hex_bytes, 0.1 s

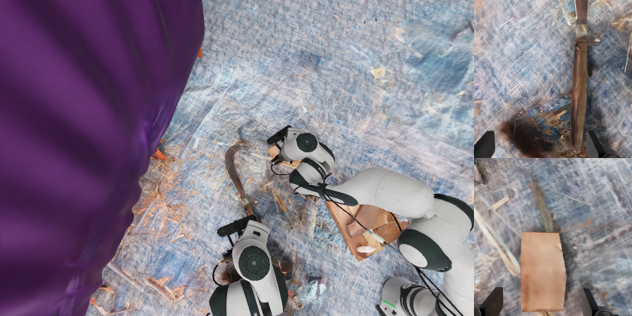R 204 1217 351, -9 98 15, 82 -1 57, 79. L 28 990 -29, -4 100 8, 93 0 38, 89. Camera 1258, 0 96 27, 100 0 0

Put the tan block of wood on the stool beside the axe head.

8027FF8328008008001F3800800800800800800016
